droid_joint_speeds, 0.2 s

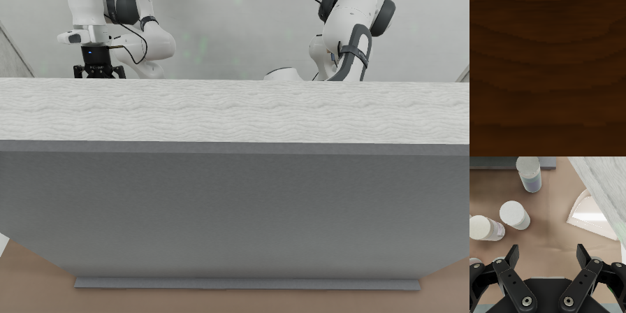R joints 10 -59 -16 -158 -16 127 6, 374 -447 274, 47 0 -88, 0 -100 1, 87. L joints -21 24 -10 -88 56 152 -66, 774 76 271, 79 0 -61, 0 -100 0, 76. Camera 1055 -30 879, -60 0 -80, -1 100 1

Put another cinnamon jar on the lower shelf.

[0.00, 0.00, 0.00, 0.00, 0.00, 0.00, 0.00, 0.00, 0.00, 0.00, 0.00, 0.00, 0.00, 0.00, 0.00, 0.60]
